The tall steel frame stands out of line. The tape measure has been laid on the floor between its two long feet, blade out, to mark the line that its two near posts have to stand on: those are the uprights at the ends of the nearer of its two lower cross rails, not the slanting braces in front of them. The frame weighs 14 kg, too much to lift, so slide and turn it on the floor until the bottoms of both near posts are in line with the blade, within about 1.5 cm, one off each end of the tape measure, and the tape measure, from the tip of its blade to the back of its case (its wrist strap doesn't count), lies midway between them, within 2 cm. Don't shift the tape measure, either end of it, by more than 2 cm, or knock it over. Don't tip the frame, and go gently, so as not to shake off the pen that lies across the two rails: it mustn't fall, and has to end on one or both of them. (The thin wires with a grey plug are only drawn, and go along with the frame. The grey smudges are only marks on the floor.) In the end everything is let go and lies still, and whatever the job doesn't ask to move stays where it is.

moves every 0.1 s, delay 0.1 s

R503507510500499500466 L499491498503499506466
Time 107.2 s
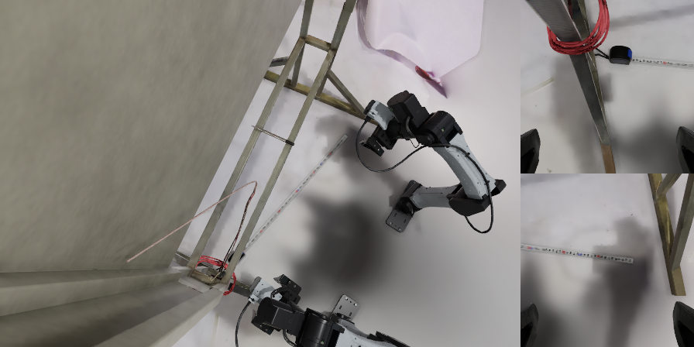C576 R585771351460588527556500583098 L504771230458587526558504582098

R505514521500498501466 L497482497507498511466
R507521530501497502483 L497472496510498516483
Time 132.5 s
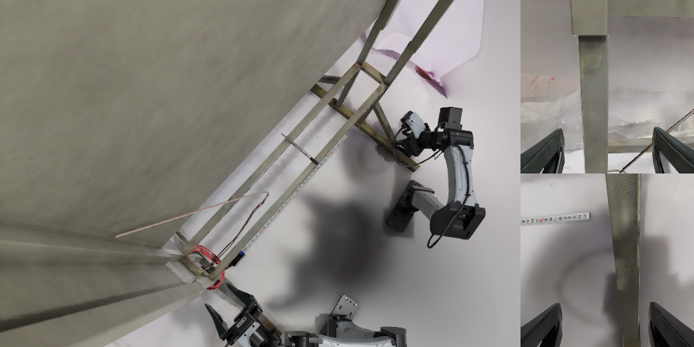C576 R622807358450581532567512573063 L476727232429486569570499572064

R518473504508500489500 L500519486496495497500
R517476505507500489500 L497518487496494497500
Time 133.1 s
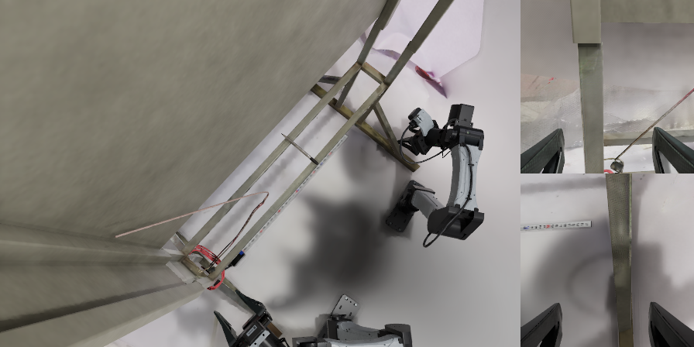C576 R623799357450580534566510574063 L480726229430486570571499571064

R516484504505501489500 L493517487497493498500
R516484503505501489500 L493517488497493498500
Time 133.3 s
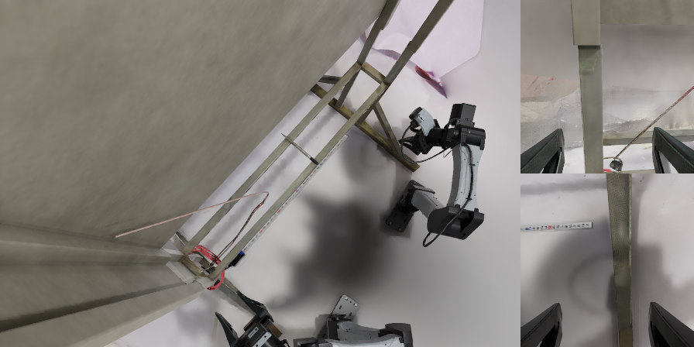C576 R623797357450580534566510574063 L481726229430486570571499571064

R516486503504501489500 L492518488497493497500
R515488504504501490500 L490519490497493497500
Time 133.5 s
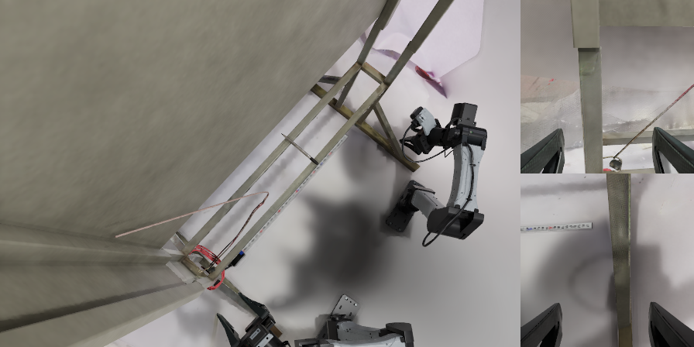C576 R624796357450580534566510574063 L482726228430486570571499571064

R514491505504501490500 L489519490497493498500
R514492504504501490500 L488518491497493498500
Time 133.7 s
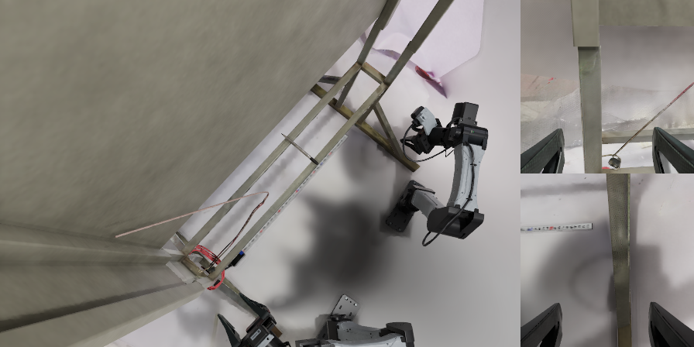C576 R624796357450580534566510574063 L482726228430486570571499571064

R514492503504501489500 L488518491497493498500
R514492504504501489500 L488518490496493498500
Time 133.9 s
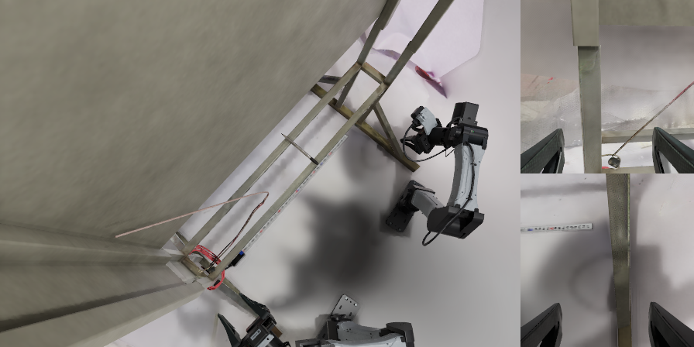C576 R624795357450579535566509575063 L482727228430487570571498571064

R514496503503501490500 L490515491496493499500
R512500501501502492500 L492509493497494501500
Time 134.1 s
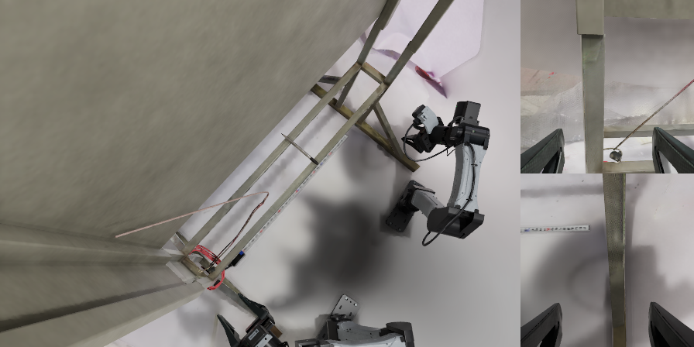C576 R625793358453580537566505575063 L481729227428489569569498572064

R509502499500502493500 L494504496498496501500
R506501499500501495500 L497501497
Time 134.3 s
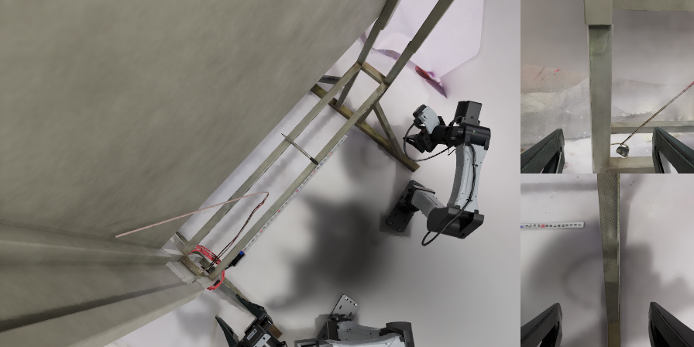C576 R627794358456582537567503574063 L480730226426490567567499574064

R503500499
hold
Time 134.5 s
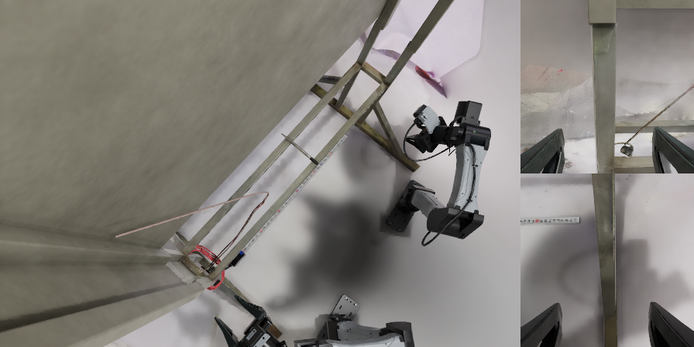C576 R628794358458583537567501574063 L480730226426490566567500575064

hold
hold
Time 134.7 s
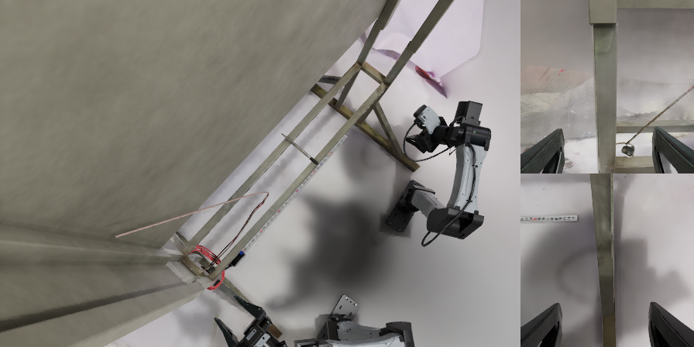C576 R628794358458583537567501574063 L480730226426490566567500575064

hold
hold
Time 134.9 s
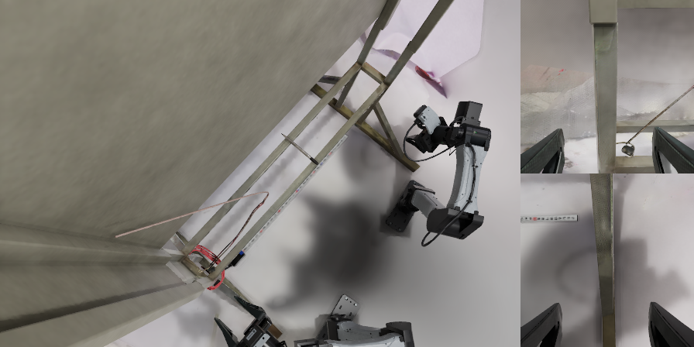C576 R628794358459583537567500574063 L480730226426490566567500575064

hold
hold
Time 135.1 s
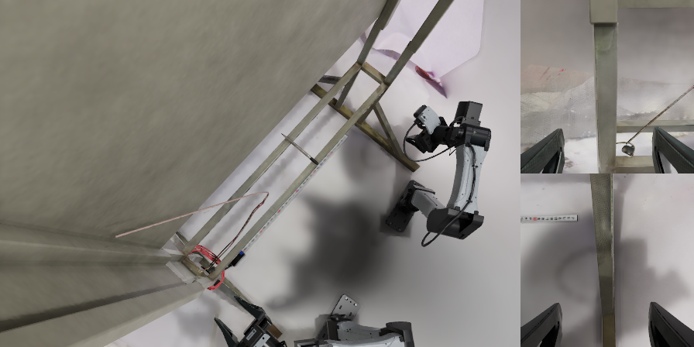C576 R628794358459583537567500574063 L480731226426490566567500575064

hold
hold
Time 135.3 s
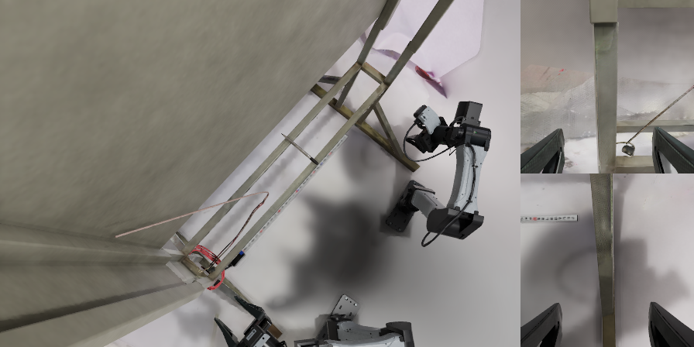C576 R628794358459583537567500574063 L480731226426490566566500575064

hold
hold
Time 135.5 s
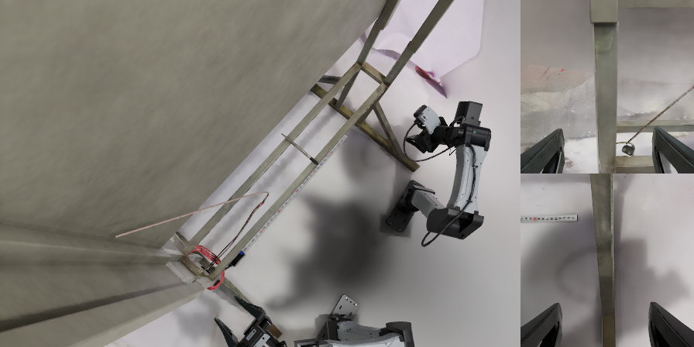C576 R628794358459583537567500574063 L480731226426490566566500575064

hold
hold
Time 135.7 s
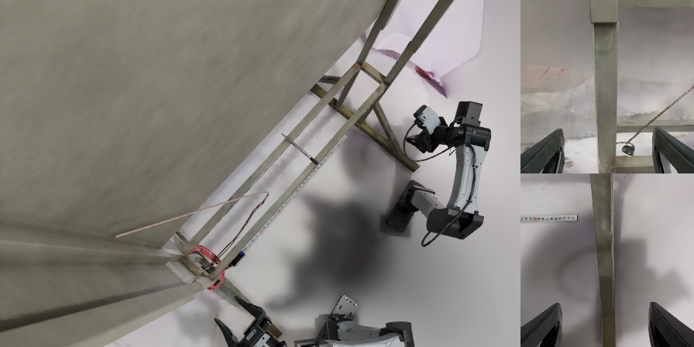C576 R628794358459583537567500574063 L480731226426490566566500575064

hold
hold
